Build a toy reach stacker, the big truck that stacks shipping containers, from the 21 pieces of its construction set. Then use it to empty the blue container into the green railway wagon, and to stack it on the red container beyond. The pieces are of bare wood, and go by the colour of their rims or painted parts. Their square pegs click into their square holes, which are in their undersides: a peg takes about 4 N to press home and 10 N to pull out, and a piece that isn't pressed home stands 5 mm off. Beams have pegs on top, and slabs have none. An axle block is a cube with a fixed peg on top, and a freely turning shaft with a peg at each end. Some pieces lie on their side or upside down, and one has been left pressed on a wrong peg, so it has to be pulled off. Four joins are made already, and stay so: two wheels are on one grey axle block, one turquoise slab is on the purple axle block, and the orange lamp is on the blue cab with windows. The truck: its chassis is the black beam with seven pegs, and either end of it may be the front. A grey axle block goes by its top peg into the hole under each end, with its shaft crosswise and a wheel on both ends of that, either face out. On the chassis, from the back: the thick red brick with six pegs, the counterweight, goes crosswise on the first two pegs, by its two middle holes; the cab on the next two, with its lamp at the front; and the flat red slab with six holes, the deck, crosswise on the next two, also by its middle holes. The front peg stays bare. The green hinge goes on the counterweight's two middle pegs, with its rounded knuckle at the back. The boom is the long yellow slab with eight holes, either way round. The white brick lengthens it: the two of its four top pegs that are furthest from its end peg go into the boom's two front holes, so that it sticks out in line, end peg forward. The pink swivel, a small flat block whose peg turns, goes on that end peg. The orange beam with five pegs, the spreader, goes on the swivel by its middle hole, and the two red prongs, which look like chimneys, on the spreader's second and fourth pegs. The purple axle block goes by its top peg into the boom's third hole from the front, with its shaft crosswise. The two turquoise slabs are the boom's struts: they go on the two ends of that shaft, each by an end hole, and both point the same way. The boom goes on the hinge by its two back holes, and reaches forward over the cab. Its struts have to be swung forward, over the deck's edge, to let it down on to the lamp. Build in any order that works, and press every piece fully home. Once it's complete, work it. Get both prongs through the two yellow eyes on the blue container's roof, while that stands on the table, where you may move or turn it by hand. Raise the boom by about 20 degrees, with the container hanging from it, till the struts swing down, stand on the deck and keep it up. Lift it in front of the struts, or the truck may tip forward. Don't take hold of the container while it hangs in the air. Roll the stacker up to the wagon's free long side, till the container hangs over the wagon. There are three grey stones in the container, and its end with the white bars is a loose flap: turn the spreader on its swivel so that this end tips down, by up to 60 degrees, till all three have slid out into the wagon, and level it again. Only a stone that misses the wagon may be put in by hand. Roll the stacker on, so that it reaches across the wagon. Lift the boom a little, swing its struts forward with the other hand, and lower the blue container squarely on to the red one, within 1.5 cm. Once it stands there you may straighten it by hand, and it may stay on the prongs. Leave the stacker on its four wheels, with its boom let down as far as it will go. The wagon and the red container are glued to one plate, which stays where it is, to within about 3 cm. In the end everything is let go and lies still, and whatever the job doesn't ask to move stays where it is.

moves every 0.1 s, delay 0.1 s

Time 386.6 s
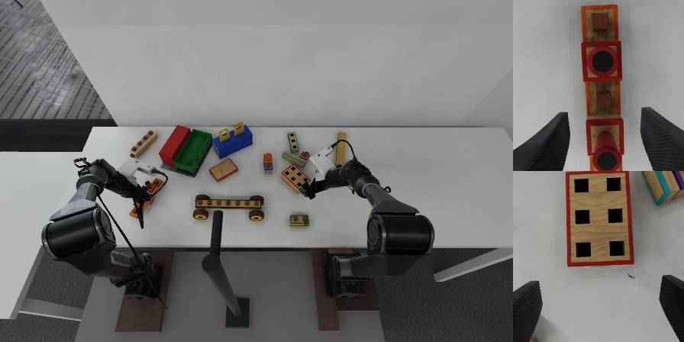C557 R548704368470588538576498565087 L402707356509597524592501461051

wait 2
R495513506
R491526512
R492523511
R490521510
R489521511
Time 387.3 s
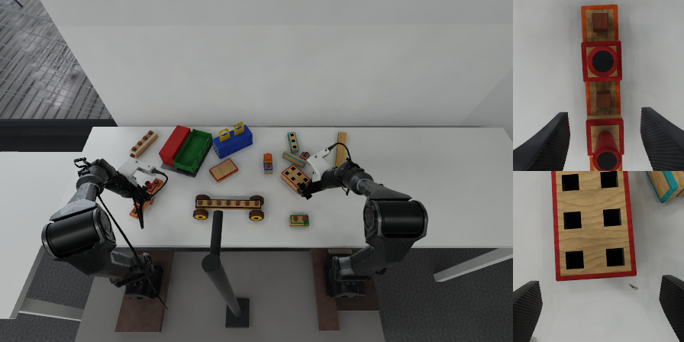C557 R546712371470588538578499563087 L402707356509597524592501461051

R490517509
R492511507
R494503503501497499500
R495499501501497499500
R495497501502497499500
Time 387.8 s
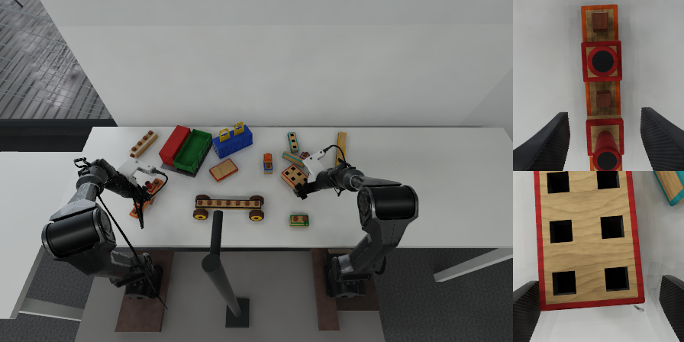C557 R545718374471588538578499562087 L402707356509597524592501461051

R495496500502497500500
R495496500501497500500
R496497499501497500500
R496497499501497500460
R497497499501497500460
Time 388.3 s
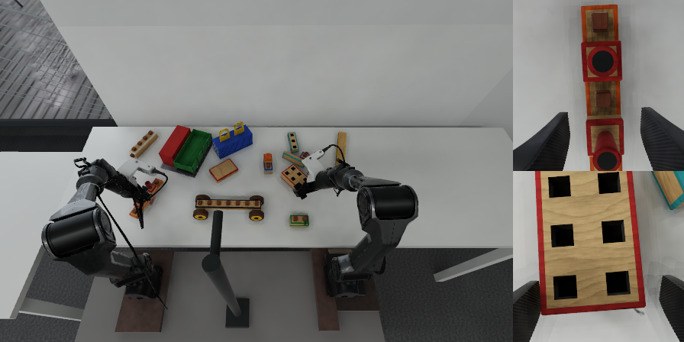C557 R544717374471588538578498563073 L402707356509597524592501461051

R498498499500498500460
R499498500500499500460
R499498500500500500460
R499498500500500500460
R500498501
